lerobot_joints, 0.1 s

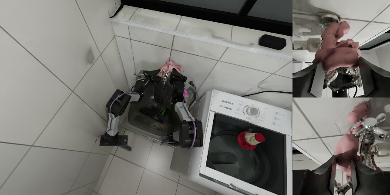R joints 3 75 39 38 14 99, 433 -215 289, 98 -19 3, 6 15 -99, 27. L joints -32 121 65 72 9 -109, 451 -121 244, 72 -64 27, -1 38 93, 61. Camera -128 -37 970, 46 2 -89, 1 -100 -2
{"right_j1.pos": 2.9, "right_j2.pos": 75.0, "right_j3.pos": 39.3, "right_j4.pos": 37.5, "right_j5.pos": 13.8, "right_j6.pos": 99.0, "right_grip.pos": 30, "left_j1.pos": -31.6, "left_j2.pos": 121.5, "left_j3.pos": 65.2, "left_j4.pos": 72.3, "left_j5.pos": 9.4, "left_j6.pos": -108.6, "left_grip.pos": 70}

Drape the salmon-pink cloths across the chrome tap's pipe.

{"right_j1.pos": 4.6, "right_j2.pos": 74.6, "right_j3.pos": 36.7, "right_j4.pos": 41.0, "right_j5.pos": 21.0, "right_j6.pos": 101.2, "right_grip.pos": 23, "left_j1.pos": -31.6, "left_j2.pos": 121.4, "left_j3.pos": 64.3, "left_j4.pos": 72.7, "left_j5.pos": 9.2, "left_j6.pos": -108.6, "left_grip.pos": 71}
